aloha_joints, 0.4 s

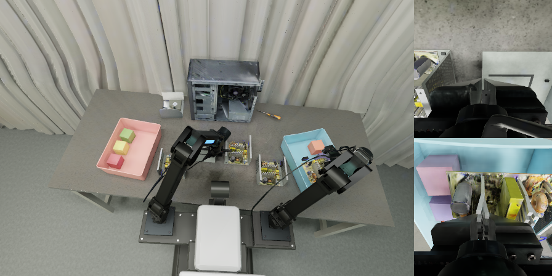R joints -54 113 74 -44 -18 -71, 263 -528 142, 32 10 -94, -30 95 0, 3. L joints -35 132 80 -28 -5 -32, 364 15 50, 18 -1 -98, 4 100 -1, 2. Camera -188 37 1146, 51 2 -86, 4 -100 0
[-0.609, 2.312, 1.401, -0.493, -0.082, -0.564, 0.03, -0.949, 1.974, 1.291, -0.761, -0.321, -1.234, 0.04]

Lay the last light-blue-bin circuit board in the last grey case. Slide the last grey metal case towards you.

[-0.621, 2.286, 1.365, -0.478, -0.090, -0.583, 0.00, -0.867, 1.871, 1.225, -0.785, -0.319, -1.187, 0.00]
